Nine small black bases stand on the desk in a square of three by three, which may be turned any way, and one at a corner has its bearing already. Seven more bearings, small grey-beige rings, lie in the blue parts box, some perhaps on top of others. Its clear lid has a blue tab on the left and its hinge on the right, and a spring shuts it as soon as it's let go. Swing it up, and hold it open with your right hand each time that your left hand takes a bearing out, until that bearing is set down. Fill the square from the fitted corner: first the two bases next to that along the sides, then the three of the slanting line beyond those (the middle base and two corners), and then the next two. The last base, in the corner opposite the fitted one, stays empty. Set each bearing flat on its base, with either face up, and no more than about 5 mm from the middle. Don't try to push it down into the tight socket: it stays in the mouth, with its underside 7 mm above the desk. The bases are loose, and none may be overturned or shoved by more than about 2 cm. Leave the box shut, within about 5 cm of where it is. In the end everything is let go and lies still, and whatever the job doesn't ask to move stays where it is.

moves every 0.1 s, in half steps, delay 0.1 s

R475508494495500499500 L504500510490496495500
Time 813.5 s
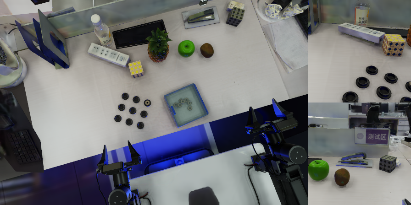C582 R601674273467494594595499533088 L463686234480512597598496520088

R452516490491498496500 L508502521478494490500
R443520488489502493492 L509494527474490488500
R446510488490506495492 L509490530474488488500
R444506489492506498491 L509494530473486486494
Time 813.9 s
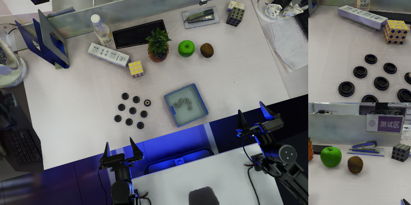C582 R589681270463506593593497537082 L466687238478531592597494525088

R443500491494506501494 L508500528469486484494
R440500490492504502492 L509502527469486484494
R437498489491504505495 L509504527467488485500
R437502489489502505493 L511506526467488485500
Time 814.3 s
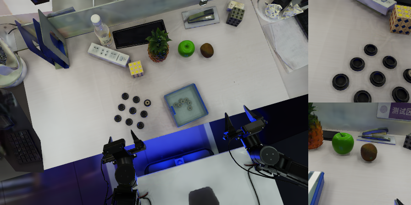C582 R578684268464513592593495537074 L467687244476549584594491533081

R436506488489502505495 L511504526467488485500
R433508487488502503493 L512506523467488485500
R433512487487502501495 L512504523467488485500
R434514489487502501493 L514506522465488484494
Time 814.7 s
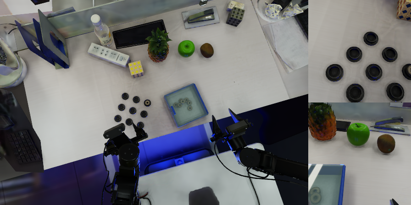C582 R565687265464522591593496537066 L470687250475568569591491541080

R436520488486502499495 L515506521465488484494
R433520487486502497493 L515508521465488484494
R435520486486500497495 L514508519465488484500
R435520486486500497493 L516506518465490484500
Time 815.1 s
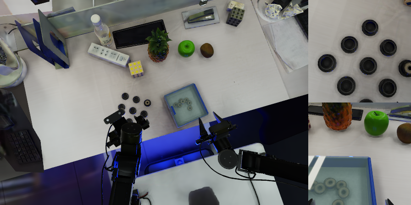C582 R552691262464531588592497538058 L472688256478583551587492549073

R435522486485502498495 L515504517465490484500
R460514492490502499500 L509504506478492490500
R467512492492500498495 L507506503479492492500
R463510492492500498495 L509502506478492490500
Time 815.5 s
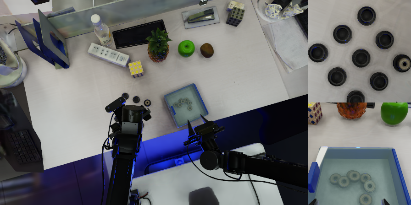C582 R541695260465538586592497539052 L475688260483592535584495555072

R456510489490500499500 L508502509478494490500
R475508494493500500500 L504502500484496493500
R482506494495500499495 L503502498487496494494
R481504495495500499495 L504500500488496496494
